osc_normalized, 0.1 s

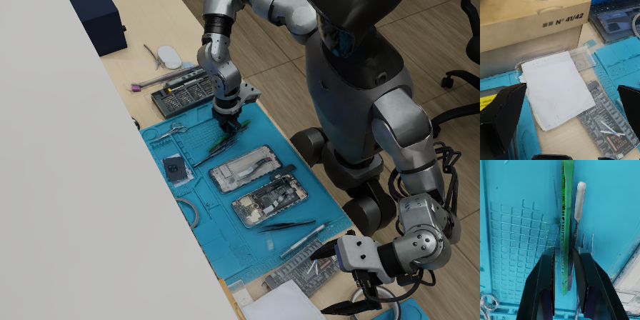R 173 -171 17, -1 1 -100, -28 96 1, 14. L 222 282 158, 75 -30 -59, -36 -93 3, 82. Camera 459 465 857, -26 -53 -81, -89 45 0

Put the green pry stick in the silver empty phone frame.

[0.002, -0.001, -0.010, 0.000, 0.000, 0.000, 0.68, 0.000, 0.000, 0.000, 0.000, 0.000, 0.000, -1.00]
